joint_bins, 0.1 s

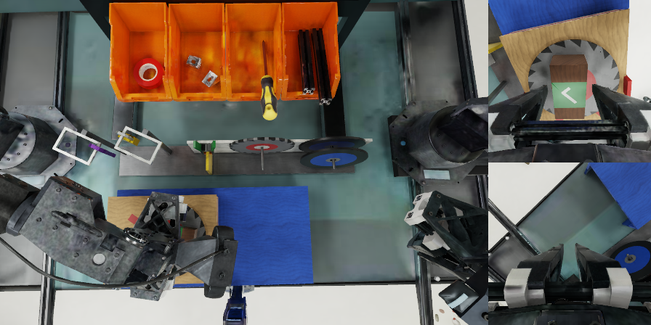R joints 49 -25 27 0 72 0, -211 -283 241, -20 17 -96, 65 76 0, 17. L joints -29 10 3 1 76 -21, -197 117 163, 0 -1 -100, -99 17 0, 61. Camera -147 -6 682, 16 -2 -99, -2 -100 2

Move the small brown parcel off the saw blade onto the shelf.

128 128 128 128 128 128 73 128 128 128 128 128 128 255
